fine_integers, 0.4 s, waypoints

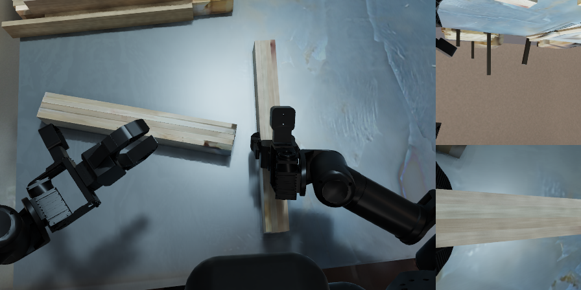R 417 -138 40, 58 -4 -81, -9 -100 -2, 54. L 387 114 298, 50 -87 0, 0 0 100, 94. Camera 145 28 1012, 26 -3 -96, -12 -99 0
41687,-13837,4001,29787,-1429,9546,5410,38697,11364,29785,15285,4123,4034,9440

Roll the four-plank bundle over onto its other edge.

41816,-14494,3299,29583,-1604,9493,9438,38689,11376,29779,15283,4124,4036,9404
